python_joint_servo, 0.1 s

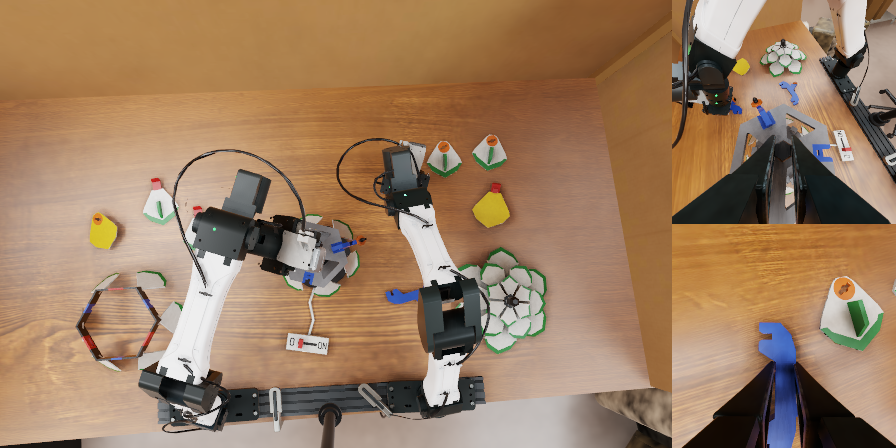R joints 9 131 93 -28 18 20, 520 -223 20, 44 -24 -86, -29 -95 12, 19. L joints -20 115 117 -88 49 86, 323 0 254, -20 -72 -66, -96 28 -2, 16. Camera 271 -28 1115, 12 -2 -99, -4 -100 1
right.servo_j([0.157, 2.282, 1.620, -0.496, 0.310, 0.343])
right.gripper.move(0.019)
left.servo_j([-0.356, 2.000, 2.033, -1.533, 0.861, 1.503])
left.gripper.move(0.016)

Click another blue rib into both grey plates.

right.servo_j([0.157, 2.211, 1.637, -0.613, 0.356, 0.454])
right.gripper.move(0.000)
left.servo_j([-0.346, 2.036, 2.057, -1.538, 0.897, 1.502])
left.gripper.move(0.000)
